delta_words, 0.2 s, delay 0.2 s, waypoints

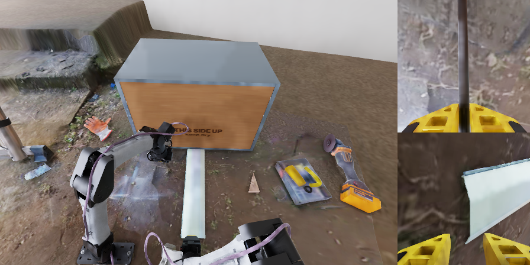R -24 762 125, 2 79 62, 1 -62 79, 29. L -170 734 483, 0 98 22, 100 2 -7, 9. Camera 807, 0 74 67, 100 0 0

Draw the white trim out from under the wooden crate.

R right 0 tipaway 0 close 1 L right 4 up 36 away 11 tipaway 4 tipright 2 close 9
